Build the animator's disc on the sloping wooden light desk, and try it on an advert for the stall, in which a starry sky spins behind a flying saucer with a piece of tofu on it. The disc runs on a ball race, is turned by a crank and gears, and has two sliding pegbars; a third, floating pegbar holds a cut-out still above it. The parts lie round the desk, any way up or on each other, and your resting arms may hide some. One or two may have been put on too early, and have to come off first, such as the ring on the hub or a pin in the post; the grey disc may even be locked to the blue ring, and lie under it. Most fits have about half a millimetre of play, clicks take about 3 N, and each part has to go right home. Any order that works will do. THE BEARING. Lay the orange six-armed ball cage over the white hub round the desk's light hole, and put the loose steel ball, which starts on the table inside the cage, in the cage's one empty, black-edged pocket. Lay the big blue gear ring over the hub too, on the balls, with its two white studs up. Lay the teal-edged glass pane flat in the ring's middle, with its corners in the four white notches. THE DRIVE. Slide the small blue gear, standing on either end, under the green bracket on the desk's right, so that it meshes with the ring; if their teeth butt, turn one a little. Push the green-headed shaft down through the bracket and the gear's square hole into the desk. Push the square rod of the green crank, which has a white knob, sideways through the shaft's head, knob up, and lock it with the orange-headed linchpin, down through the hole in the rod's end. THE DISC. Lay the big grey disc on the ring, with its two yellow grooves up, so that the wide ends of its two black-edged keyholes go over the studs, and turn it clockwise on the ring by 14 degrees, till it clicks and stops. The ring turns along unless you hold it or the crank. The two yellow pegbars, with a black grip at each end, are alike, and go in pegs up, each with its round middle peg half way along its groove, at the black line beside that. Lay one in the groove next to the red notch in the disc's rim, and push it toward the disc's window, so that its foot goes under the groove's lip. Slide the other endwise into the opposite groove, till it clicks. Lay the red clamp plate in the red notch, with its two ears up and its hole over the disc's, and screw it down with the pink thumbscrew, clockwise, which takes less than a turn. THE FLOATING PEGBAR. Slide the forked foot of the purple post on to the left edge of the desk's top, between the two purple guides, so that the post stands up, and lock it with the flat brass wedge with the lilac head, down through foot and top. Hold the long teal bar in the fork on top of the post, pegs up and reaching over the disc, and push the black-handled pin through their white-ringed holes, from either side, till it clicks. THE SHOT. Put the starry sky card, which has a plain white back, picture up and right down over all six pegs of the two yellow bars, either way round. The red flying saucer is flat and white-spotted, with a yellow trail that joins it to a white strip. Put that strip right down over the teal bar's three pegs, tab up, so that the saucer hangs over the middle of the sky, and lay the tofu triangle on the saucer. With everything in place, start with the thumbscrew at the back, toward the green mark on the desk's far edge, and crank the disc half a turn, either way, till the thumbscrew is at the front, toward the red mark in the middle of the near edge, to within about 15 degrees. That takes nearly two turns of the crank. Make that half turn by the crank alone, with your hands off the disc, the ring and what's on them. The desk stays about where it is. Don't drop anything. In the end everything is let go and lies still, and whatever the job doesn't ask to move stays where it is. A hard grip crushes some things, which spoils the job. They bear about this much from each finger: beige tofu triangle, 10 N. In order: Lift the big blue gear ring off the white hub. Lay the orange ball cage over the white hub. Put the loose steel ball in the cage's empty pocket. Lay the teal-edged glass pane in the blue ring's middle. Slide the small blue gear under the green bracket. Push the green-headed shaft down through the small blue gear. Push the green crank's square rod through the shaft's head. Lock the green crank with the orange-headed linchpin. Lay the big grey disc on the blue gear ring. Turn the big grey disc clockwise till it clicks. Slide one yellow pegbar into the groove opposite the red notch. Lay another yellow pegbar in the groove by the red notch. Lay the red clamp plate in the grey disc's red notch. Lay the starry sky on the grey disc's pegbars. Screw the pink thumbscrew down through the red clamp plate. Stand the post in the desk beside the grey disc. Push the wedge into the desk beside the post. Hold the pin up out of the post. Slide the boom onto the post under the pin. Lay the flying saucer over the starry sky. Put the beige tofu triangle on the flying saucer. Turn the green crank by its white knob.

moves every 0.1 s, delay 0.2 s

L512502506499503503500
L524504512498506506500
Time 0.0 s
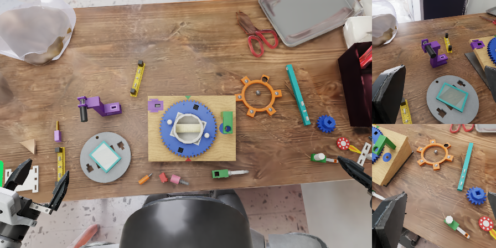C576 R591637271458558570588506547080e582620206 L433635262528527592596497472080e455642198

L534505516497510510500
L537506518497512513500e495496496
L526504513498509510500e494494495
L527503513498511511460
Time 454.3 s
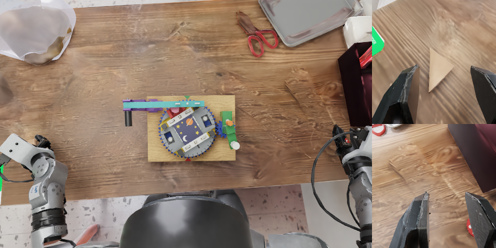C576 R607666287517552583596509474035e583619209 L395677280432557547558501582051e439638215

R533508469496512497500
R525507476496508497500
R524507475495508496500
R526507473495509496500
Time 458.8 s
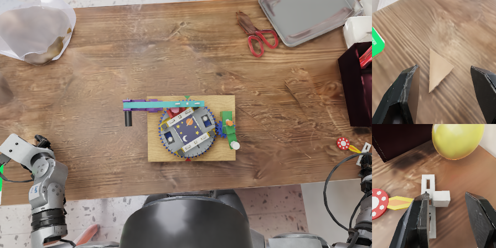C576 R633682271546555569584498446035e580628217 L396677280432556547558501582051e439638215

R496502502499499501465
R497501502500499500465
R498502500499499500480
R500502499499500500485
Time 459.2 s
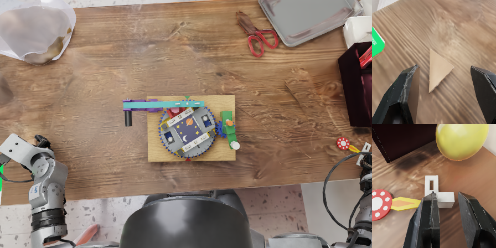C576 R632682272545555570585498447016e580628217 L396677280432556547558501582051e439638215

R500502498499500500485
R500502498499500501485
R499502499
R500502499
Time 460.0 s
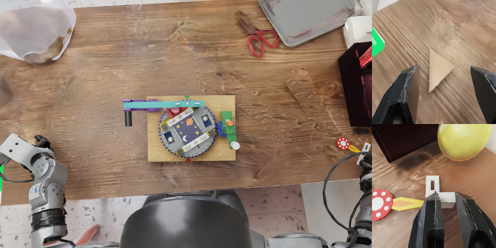C576 R632682272545555571585498447016e580628216 L396677280432556547558501582051e439638215

hold
R496488499500499500490
R493476498501497501490
R477464500505490502490
R466454509511484502490
R461453516514480501490
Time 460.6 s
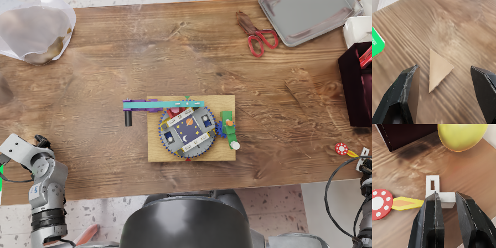C576 R629680266540560569587497451016e581624210 L396677280432556547558501582051e439638215

R462457517514481502490
R474465515513486500490
R473467513512485500490
R470468512512484500490
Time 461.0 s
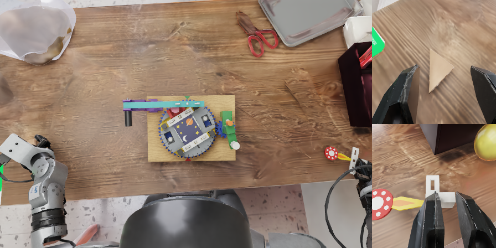C576 R616670268522556580596504471016e580618201 L396677280432556547558501582051e439638215

R475472509510486500490
R474472510511486499490
R471471509511484498490
R475474508510486498490
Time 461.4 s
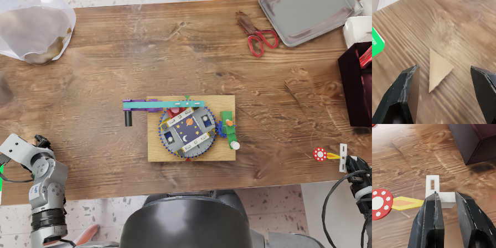C576 R606664269506550586599509488016e580615197 L396677280432556547558501582051e439638215

R474474509510485498490
R469474509510483498490
R475476507509486498490
R473476508509486498490e497501496
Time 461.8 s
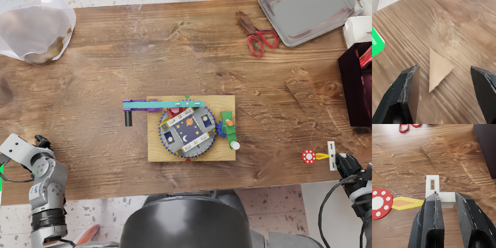C576 R595659271489544589599509507016e579613196 L396677280432556547558501582051e439638215

R469475509510484497490e498501497
R474478508509486497490
R472478508509485497490
R467476508509483497490
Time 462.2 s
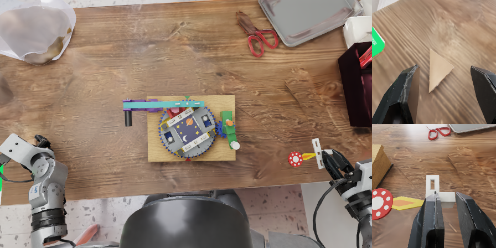C576 R585654272474539588597508525016e578613195 L396677280432556547558501582051e439638215

R472479507508485497490
R470480507508485497490
R466479509508483497490
R470480508508485498490
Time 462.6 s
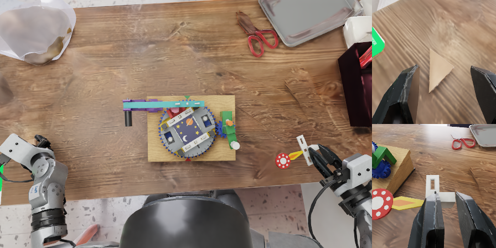C576 R575650274461536585591504541016e579612196 L396677280432556547558501582051e439638215

R469480508508485498490
R465480509508484497490
R468481508508485497490
R468482508507485497490
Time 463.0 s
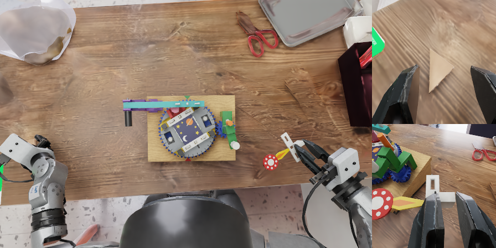C576 R564646276445533577581499558016e581611199 L396677280432556547558501582051e439638215

R465482509507484497490
R469483509507486497490e506504514
R468484509507486497490e506505517
R465484510506485497490
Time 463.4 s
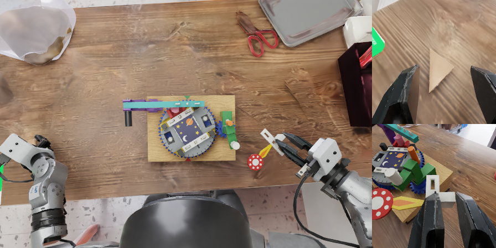C576 R552642279433533567569493572016e584611204 L396677280432556547558501582051e439638215

R468485508505486497490
R468485508505486497490
R464485510506485497490
R466485510505486497490
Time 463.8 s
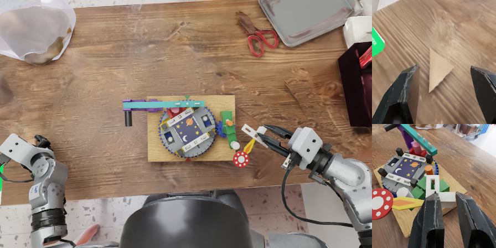C576 R542639282425535556555486582016e587611213 L396677280432556547558501582051e439638215

R466488509504487497490
R464487510503486497490
R466488509503486497490
R467492509501487496490
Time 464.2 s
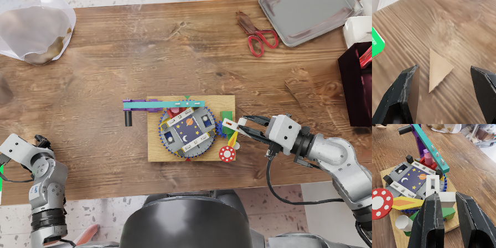C576 R529635287418537544538477590016e588611225 L396677280432556547558501582051e439638215

R465494512501487495490
R466494512501487495490
R468500513501488494490
R471501515501489494490
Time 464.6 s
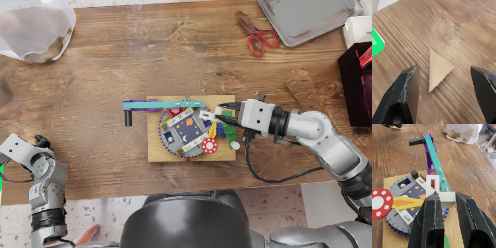C576 R516632291415542530521474594016e585612241 L396677280432556547558501582051e439638215

R475499514502490495490
R482501513502492496490
R485501512503494497490
R486498512504495498490
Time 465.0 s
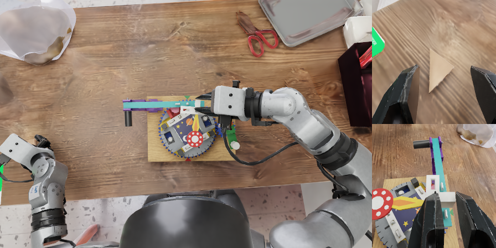C576 R508635295415550519507474596016e578614253 L396677280432556547558501582051e439638215

R488495510504495499490
R491495508504496501490
R493494506505497502490
R494493505505498503490
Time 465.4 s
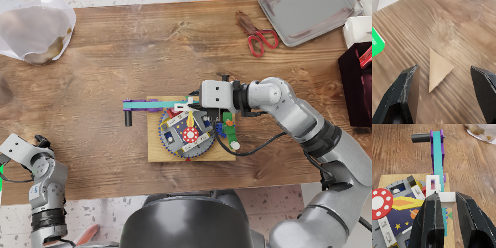C576 R505639298417554516502475597016e575615258 L396677280432556547558501582051e439638215

R494493504505498503490
R494492505505498504490
R493492505505497504490
R493490504505497504490
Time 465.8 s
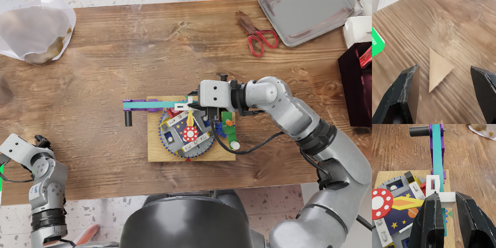C576 R505641299418554516502475597016e574616258 L396677280432556547558501582051e439638215

R494489503505497503490
R495489502504498503490
R495489502504498503490
R495488502504498503490
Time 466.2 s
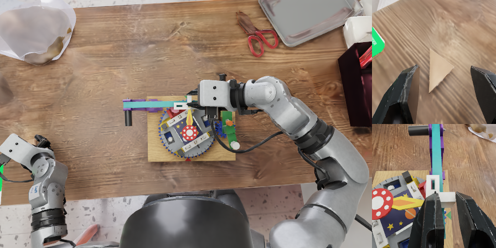C576 R505642300417553516502474596016e573617258 L396677280432556547558501582051e439638215

R495488502504499502490
R496489502503499502490
R496490502503499502490
R497493501502499502490
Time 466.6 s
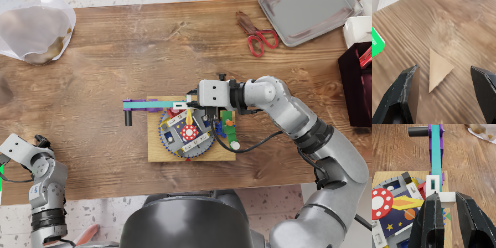C576 R504641300417553516501472596016e573617258 L395677280432556547558501582051e439638215

R498495500
R500498500
hold
hold
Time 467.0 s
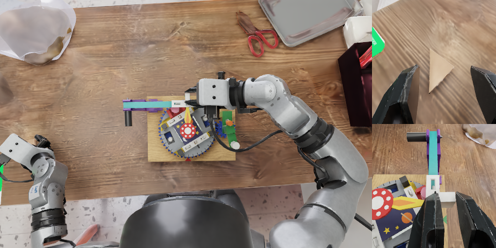C576 R503639300416551517501471596016e573617259 L395677280432556547558501582051e439638215

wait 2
R500502501
R500505501
R501507502500500499490
R501507501
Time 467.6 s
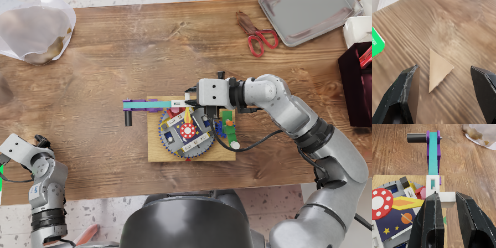C576 R503639301415551517501470596016e573617259 L395677280432556547558501582051e439638215

R501506499
R500505499
R500504499
R500504499
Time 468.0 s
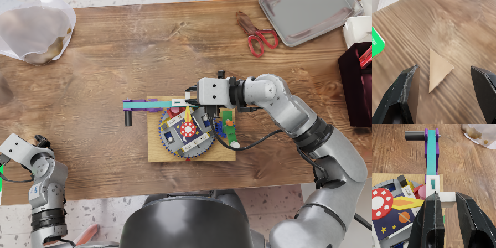C576 R503640301416551517501470595016e573617259 L395677280432556547558501582051e439638215

R500504499
R500503499
R500502499
hold
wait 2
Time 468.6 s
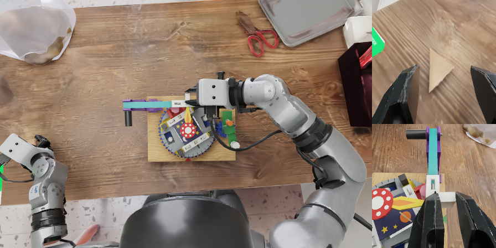C576 R503641301416552516500471596016e572618259 L395677280432556547558501582051e439638215

R500502500
R500504501
R500504502
R500504502
R500504502
R500505501
R500505501
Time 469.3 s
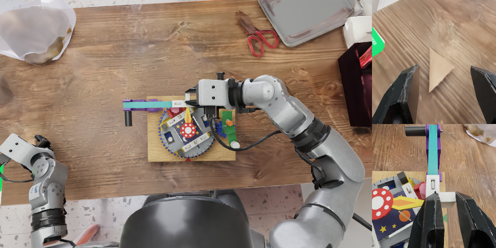C576 R503642301416551516501471596016e572618259 L395677280432556547558501582051e439638215

R500504501
R500502501
hold
hold
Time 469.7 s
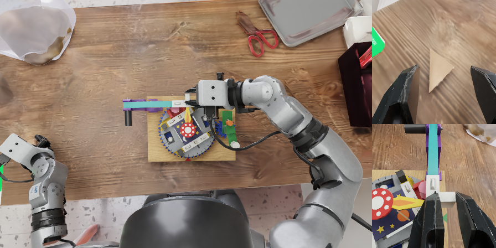C576 R503643302416551516500470595016e572619258 L395677280432556547558501582051e439638215

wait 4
R500501500500500500514
R500501500500500500513
R500501499500500500510
hold
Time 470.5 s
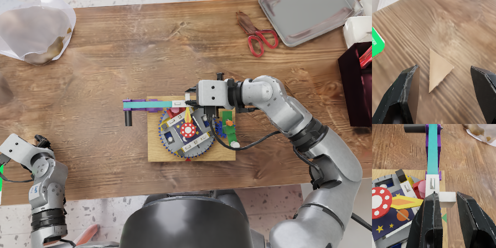C576 R503644302416551516500471596027e572619258 L395677280432556547558501582051e439638215

hold
R500498500
hold
hold
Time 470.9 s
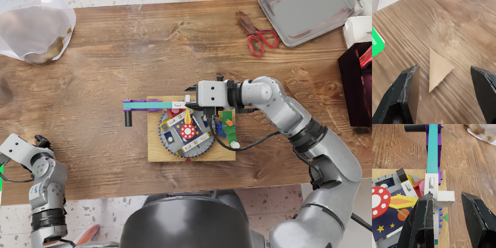C576 R503644302416551516500470595027e572619258 L395677280432556547558501582051e439638215

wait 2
L498505502
L497510503
L497510502500499500500
L498510501
L498508502
L498508502
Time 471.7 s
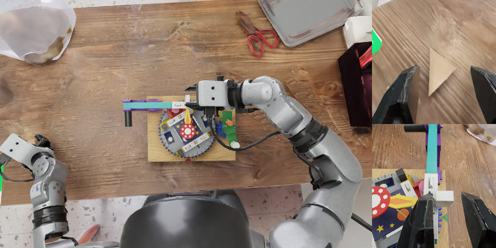C576 R503644302416551516501470595027e572619258 L394680281432557547557500582051e440639217

L498507501
L499505501
L500505502
L500506503
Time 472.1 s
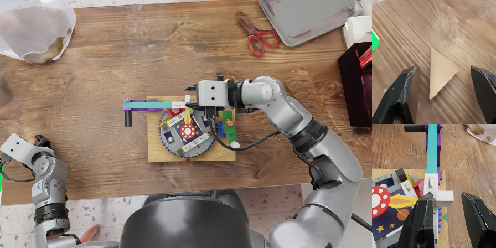C576 R503644302416551516500470595027e572619258 L393681281432557546557501582051e440639218

L500507503
L500505501
L501503501
L501501501
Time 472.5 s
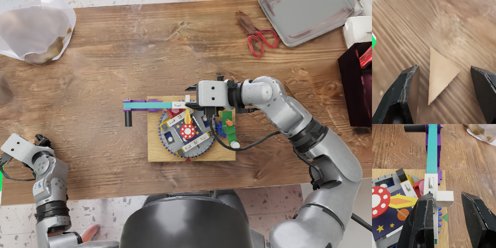C576 R503644302416551516500470595027e572619258 L393683281432557546556500583051e441639219

L501502501
L502501501
L502501501
L502500501
hold
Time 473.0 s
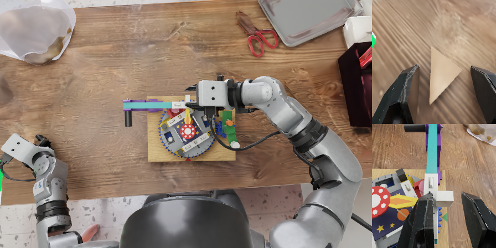C576 R503644302416551516500470595027e572619258 L393683281432557546557501582051e441639219

hold
hold
hold
L500501500500500500495
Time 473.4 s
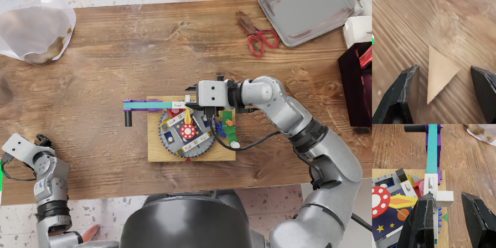C576 R503644302416551516500470595027e572619258 L393683282432557547557501582051e441640219

L500501500500500500495
L499500500500500500495
L499500500500500500495
L499500500500500500495
L500500500500500500495
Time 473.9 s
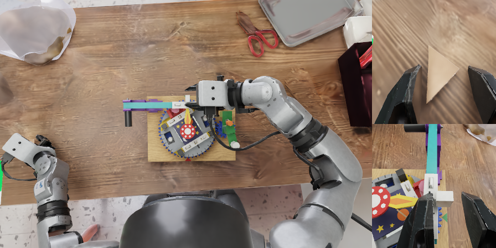C576 R503644302416551516500470595027e572619258 L393683282432557547557501582044e441640219

L500500500500500500495
L500500500500500500495
hold
hold
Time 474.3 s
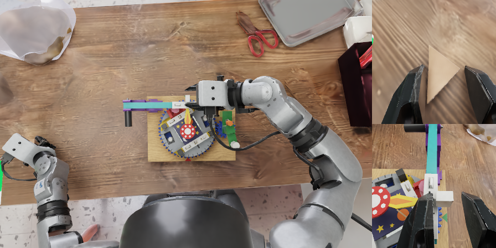C576 R503644302416551516500470595027e572619258 L393683282432557547557501582037e441640219

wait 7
L500500500500500500495
L500500500500500500495
hold
hold
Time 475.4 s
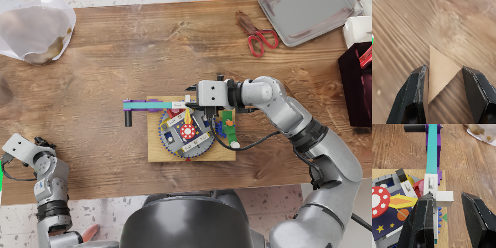C576 R503644302416551516500470595027e572619258 L393683282432557547557501582033e441640219

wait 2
L500500500500500500495
L500500500500500500495
hold
L500500500500500500508
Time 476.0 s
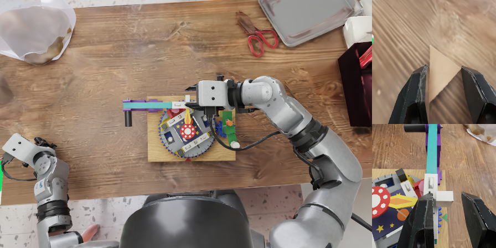C576 R503644302416551516500470595027e572619258 L393683282432557547557501582032e441640219

hold
hold
hold
hold
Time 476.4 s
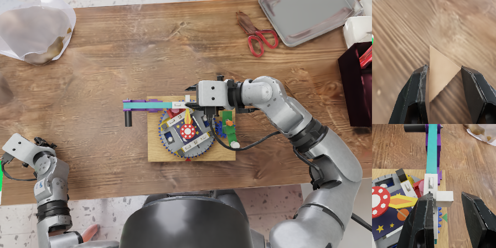C576 R503644302416551516500470595027e573618258 L393683282432557547557501582032e440639218

hold
R506489497 L503488500501502500500
R513477493 L506476500502505501500
R515470484502494496500 L516471500506511501500
R513471477504488492500 L525472502509517501500
R512480476506484489500 L530475504511520501500
R511488476506484488500 L530474506512521502500
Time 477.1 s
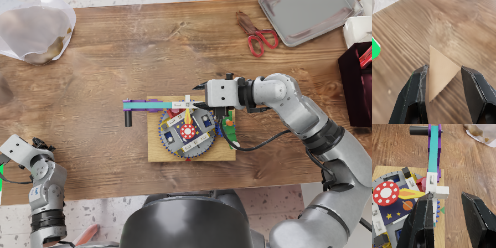C576 R509635298418556514493466594027e576613257 L397677280437554556567500574032e439637212

R513494478506484486500 L529476505511521502500
R516498479506484485500 L528477503511522504500
R520502479505484484500 L528478503511522504500
R523505479504485483500 L528479501510521504500
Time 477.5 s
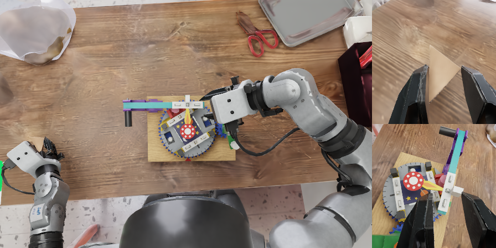C576 R514631290426568503468461587027e579606256 L408670281454545577584494554032e439633203

R527507478503485482500 L529481501509521505500
R531509478502485482500 L529481500509521505500e505496487
R532511477500487483500 L530482500508521505500
R532513477499489484500 L530484498508521505500
